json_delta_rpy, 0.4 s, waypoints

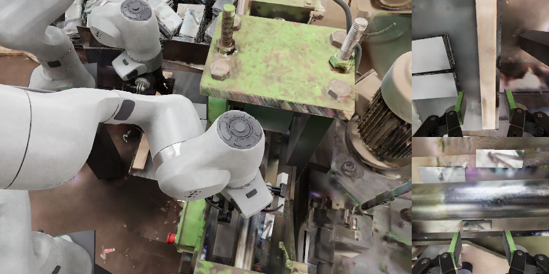R 433 -240 195, 1 0 -100, -34 -94 0, 63. L 278 161 93, -1 -1 -100, -95 30 1, 60. Camera 347 -490 974, 7 48 -87, 99 -14 0

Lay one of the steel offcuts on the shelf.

{"right": {"position": {"x": 5.6, "y": 4.5, "z": -19.9}, "rotation": {"roll": 0.0, "pitch": 0.4, "yaw": -0.2}}, "left": {"position": {"x": 23.8, "y": 45.5, "z": 49.7}, "rotation": {"roll": 0.3, "pitch": -0.8, "yaw": -1.2}}}
